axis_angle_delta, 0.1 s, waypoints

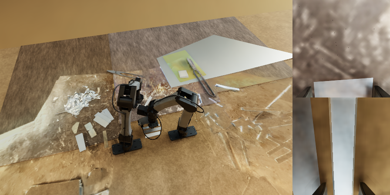R 113 -6 4, 0 -1 -100, 100 -1 0, 28. L 318 62 13, 0 0 -100, 64 -77 0, 50. Camera -450 184 1130, 58 -15 -80, -24 -97 0

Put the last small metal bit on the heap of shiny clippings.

right position: -0.1 0.0 0.0; rotation: 0.76 0.24 -0.61 0.1; gripper: 2.7
left position: -0.2 0.2 -0.6; rotation: 0.30 0.93 -0.21 0.9; gripper: 4.2
